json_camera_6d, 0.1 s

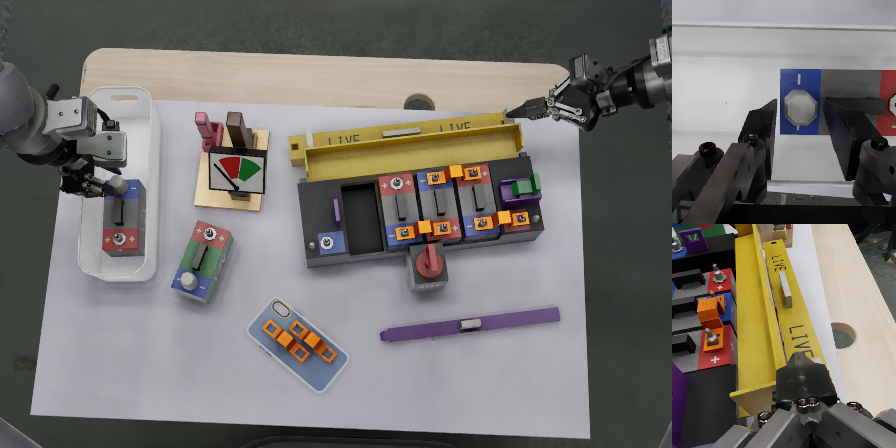R 251 -157 1210, -85 16 49, -3 -96 27, 0. L -314 -59 1199, 25 25 94, 3 96 -27, 32. Camera 1230, 0 -26 -97
{"right": {"position": [0.251, -0.157, 1.210], "rotation": [-0.519, -0.214, -0.828, -0.030, -0.963, 0.268], "gripper": 0.000}, "left": {"position": [-0.314, -0.059, 1.199], "rotation": [0.969, -0.097, -0.228, 0.034, 0.963, -0.269], "gripper": 0.032}}

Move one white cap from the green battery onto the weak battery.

{"right": {"position": [0.251, -0.157, 1.210], "rotation": [-0.520, -0.213, -0.827, -0.031, -0.963, 0.267], "gripper": 0.000}, "left": {"position": [-0.312, -0.061, 1.180], "rotation": [0.969, -0.089, -0.230, 0.025, 0.963, -0.268], "gripper": 0.032}}
